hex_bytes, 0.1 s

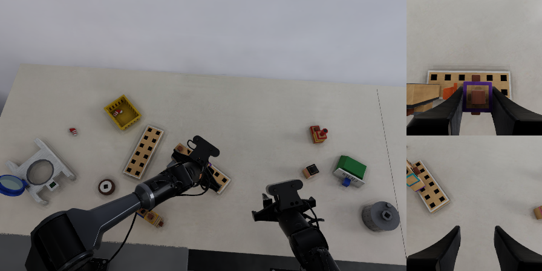R 201 806 155, -13 79 60, 97 0 22, 44. L 6 842 251, 29 87 39, 77 3 -63, 31. Camera 966, 0 92 39, 100 0 0

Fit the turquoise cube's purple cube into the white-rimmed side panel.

8008008008008008008D58018098168237EA80EFFF
